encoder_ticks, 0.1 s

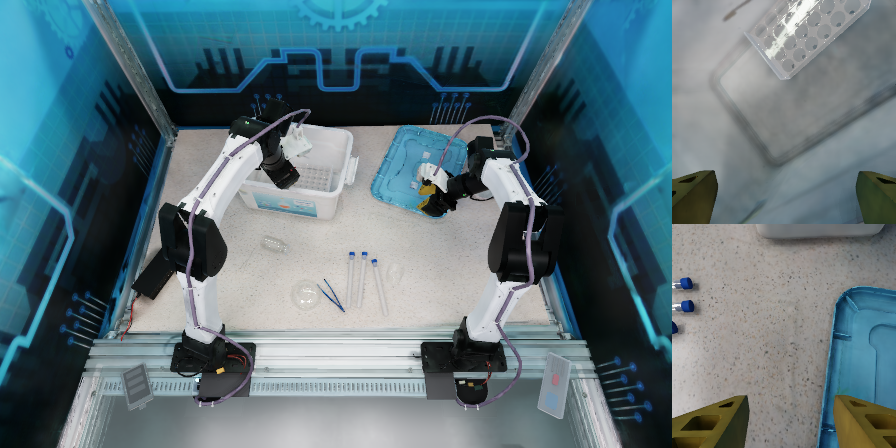R joints -5 109 84 -59 -43 -81, 383 -226 133, 15 68 -72, 98 -20 1, 40. L joints -22 114 113 -67 -8 32, 440 156 195, 40 0 -92, -72 -62 -31, 68. Camera -165 2 959, 50 0 -87, 0 -100 0
1986,3283,3004,1375,1555,1129,40,1803,3346,3329,1290,1957,2406,68

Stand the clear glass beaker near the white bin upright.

1986,3283,3004,1375,1555,1129,40,1766,3270,3277,1240,1916,2526,68
